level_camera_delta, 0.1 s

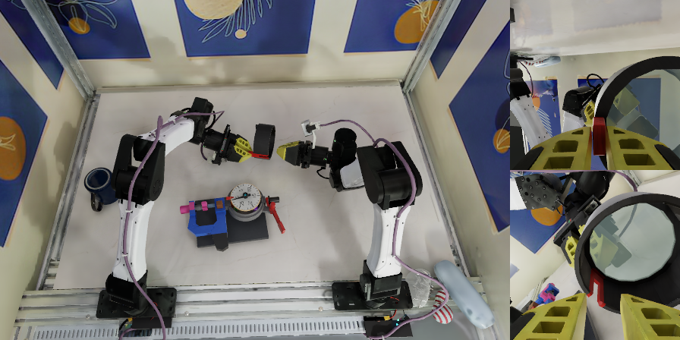R 65 853 569, -97 5 22, 20 67 72, 21. L -27 870 572, 93 31 -20, 22 -3 97, 8. Camera 977, -1 86 51, 100 1 0

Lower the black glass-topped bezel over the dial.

R501484493505498501501 L500502499500500500492
